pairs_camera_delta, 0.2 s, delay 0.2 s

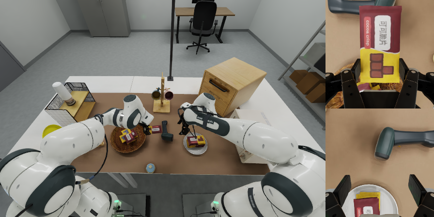R 118 147 936, -38 62 69, -3 -75 66, 87. L -103 155 950, 20 62 76, 17 74 -65, 66. Camera 964, -1 -65 -76

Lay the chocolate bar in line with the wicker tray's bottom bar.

R: position x=+61 y=+27 z=+7 rotation rx=+0.5 ry=-0.5 rz=-2.5 grip=+1 | L: position x=-63 y=+15 z=+9 rotation rx=+1.3 ry=-2.9 rz=-6.2 grip=-40
